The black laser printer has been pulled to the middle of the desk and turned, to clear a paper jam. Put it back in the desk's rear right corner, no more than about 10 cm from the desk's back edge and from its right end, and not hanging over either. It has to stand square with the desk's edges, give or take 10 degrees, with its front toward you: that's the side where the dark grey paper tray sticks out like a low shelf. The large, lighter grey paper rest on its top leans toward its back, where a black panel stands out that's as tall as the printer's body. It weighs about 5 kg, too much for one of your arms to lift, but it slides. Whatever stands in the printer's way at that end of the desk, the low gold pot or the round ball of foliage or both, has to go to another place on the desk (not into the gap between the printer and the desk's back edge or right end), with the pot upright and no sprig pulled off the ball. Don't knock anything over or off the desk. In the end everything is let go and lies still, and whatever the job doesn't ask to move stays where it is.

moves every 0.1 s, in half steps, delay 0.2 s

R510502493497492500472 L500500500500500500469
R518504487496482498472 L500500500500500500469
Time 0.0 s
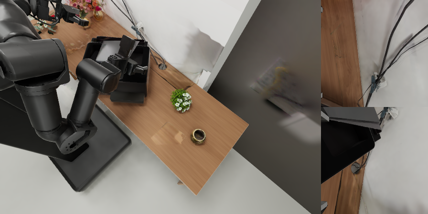C565 R481666389541562567584502446107e418655293 L403663462565559549561499421106e312656391

R534506478493476498462 L500500500500500500476
R538508474493470498477 L500500500500500500493e484494515
R547508469492468497469e595442423 L494506484500510503500e455482522
R546512464489466497479e595428423 L483514475501518507500
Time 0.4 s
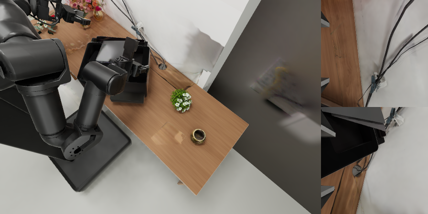C565 R484666387531563571591501460070e427652286 L403663462565558549561499421076e310656391

R550512463489466497470 L480518454500526508479
R546514464489466499479 L478520442499532511479
R546514464487466498470 L472524436498536513465e400424541
R546514464489466497479 L474524435499538511476e404414546
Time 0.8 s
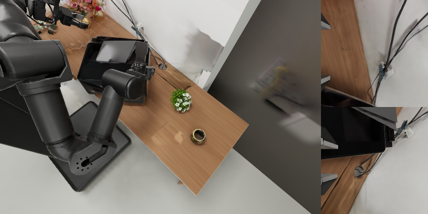C565 R492667382513567573599498485035e445639273 L401666455569561539548501412065e299649395

R544516466490466498477 L469528436499538514465
R542518465489466499487 L468530432498538515476
R534524472489466497500 L472526433499538514471
R525534477490466498500 L472526433498538513482
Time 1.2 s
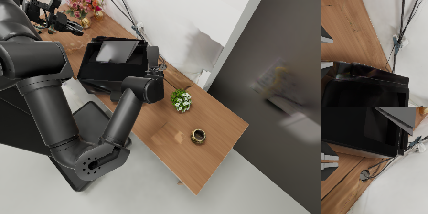C565 R500669376495571570599496511002e457626268 L395670442572567519522504403024e282634403

R508548485490464501500 L482532444497538511492
R502554490490464498500 L487540455498536513500
R493560495490464498500 L497550470499536511500e512460600
R492562497490466498500 L507556481499538511500e528470612
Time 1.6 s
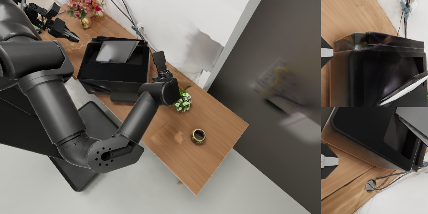C565 R504676372478576562593496537000e467618269 L391676431568573499494504400000e276622414

R487560498492468500500 L512562495498536513500
R489552499492472500500 L518556500498530510500
R494532503494482500500 L515534505500518506500
R491520505497488500500 L518524502500512503500
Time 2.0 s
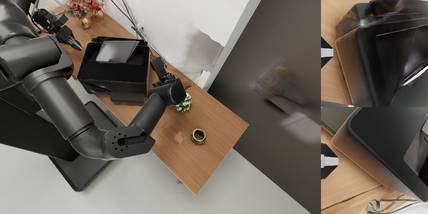C565 R501689371465580550581499559000e473618275 L392687426558579481467501406000e281617432

R486520502500490500500 L520524501500510503500
R484522501500492500500 L520522501499508501500
R490516498 L515514502500504500500
R490508501499498501500 L515508502
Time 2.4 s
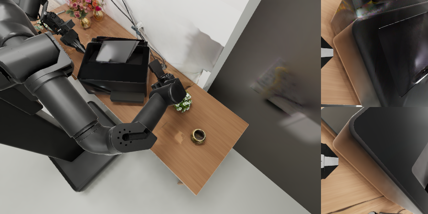C565 R499694371461581545575499566000e474622279 L395693426553581475457500410000e287621438

R490508501 L516506499499500501500
R487508501 L514508501
R487506501500498500500 L515506502
R490506501 L510506502
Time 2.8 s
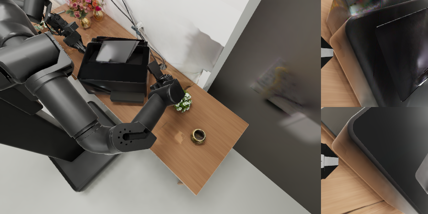C565 R497696371461581544574500567000e473623279 L397696426552581473454500411000e290625438

R490506501 L511504501
R489506502 L511504501
R492504500 L508502500
R494502500 L504500502
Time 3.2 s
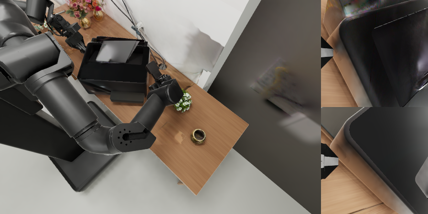C565 R495697371460581544574500567000e473623279 L399697426552581473454500411000e291627438

L504498502
L504498502
L504498502
L504498502
L504498502
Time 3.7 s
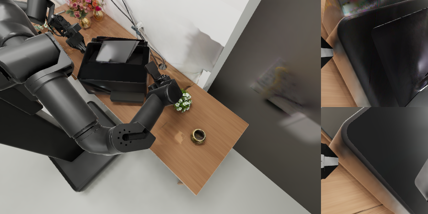C565 R495697371460581543574500568000e473623279 L400697426551582473454500411000e292628438

L504496502
L504496502
R492500500 L513494502502502496500
R484498501 L523492501500502494500
R484496501500498503500 L527484500500502492500
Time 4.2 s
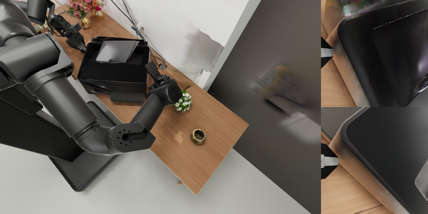C565 R494697371460581543574500567000e473623279 L400698426551582473455499411000e292628438

R484498501 L530474500502500490500
R480500499 L535468503501504489500
R475500493 L544462507502508487500
R475496490500498506500 L546466510502508487500
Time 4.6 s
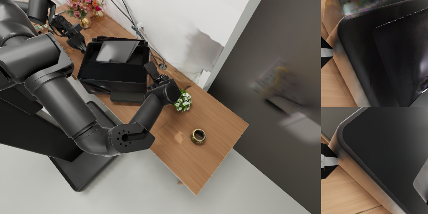C565 R494697371461581543574500567000e473622278 L400698427550582472454498411000e293629439

R475494490501500507500 L544474507501508489500
R474496492503500506500 L545476502498512489500e522514510
R474498489 L546476507501510489500
R474496492501498507500 L541472504501510489500
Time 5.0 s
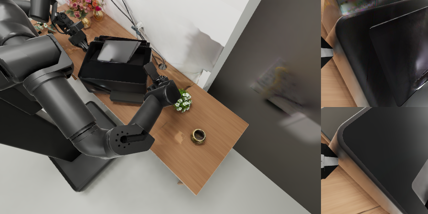C565 R494696369463581544576499565000e472620276 L403696429549582470449499414000e296630441

R474492492501498507500 L540474502501510489500
R474490492 L538478501499510490500
R472492493501498504500 L538482501499508490500
R473496494 L544478498498510489500e526514508
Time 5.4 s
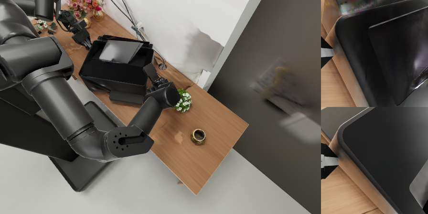C565 R493696367463581545577500564000e472618274 L407696431548581468445500417000e299631443

R474498492503498506500 L544476501499510490500
R474498492501500507500 L559468500498514489500e537518515
R474500492 L551472506501510489500e533510516
R474500492 L555470507501510489500
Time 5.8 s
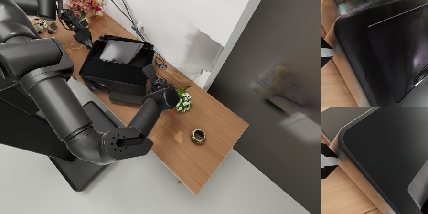C565 R493695365465581546579499562000e471616272 L408695432546581464440499420000e301632443

R474500489501498504500 L579458504499514484500e551522518
R474500489 L560466510502510487500
R474500489500498506500 L585454507501514483500e555518523
R475496490501500507500 L565468512502510487500e541506522
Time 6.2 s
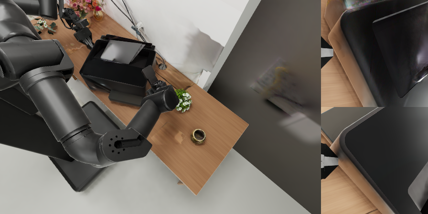C565 R493695363466581547580499560000e470614270 L409695433543582462437497422000e303632444

R475492490501500507500 L587454508501514483500e559514527
R476494492 L564464515504510486500
R478494493501498504500 L590452510502514482500e561516523
R478492493 L566466513502510487500e547504522
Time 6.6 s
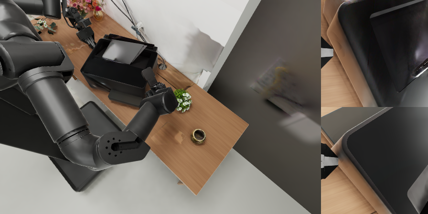C565 R492694361466581548581499559000e469613268 L411695433541582459433496426000e307634446

R479488495503500503500 L540478494498510491500
R479490495 L534486491498510491500
R482494495 L536482489498510491500
R482498495501500504500 L536480486497510494500
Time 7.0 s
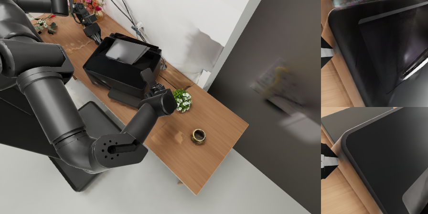C565 R492693358467581548582499557000e468611267 L420692437541581458429500430000e314635449

R482494495 L538480485499510493500
R481492493 L538478485498510491500e528508504
R482494492501500504500 L545476484496510490500
R483496493 L546472480496514490500e536506508
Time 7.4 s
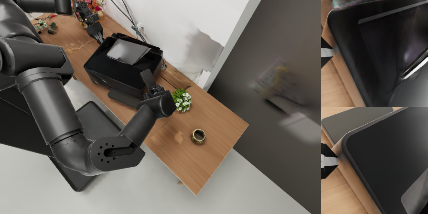C565 R491693357468581548583500556000e466611265 L422691439539581457426500433000e318636450

R483494493 L548472484498512491500
R483490493503500503500 L539476481496512493500
R485492495 L537482478495510491500
R485496495 L537486478498510491500
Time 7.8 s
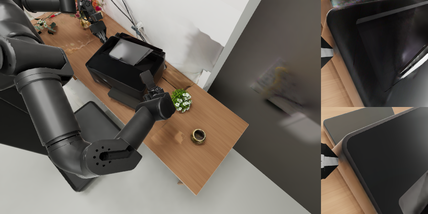C565 R491692355468581549584500555000e464611263 L427690440537581455423500437000e323636452

R485494495501500501500 L535488476496512493500
R485490492 L537484475496512493500
R485492495 L537480475496512493500
R485496495501500504500 L535476474496512493500
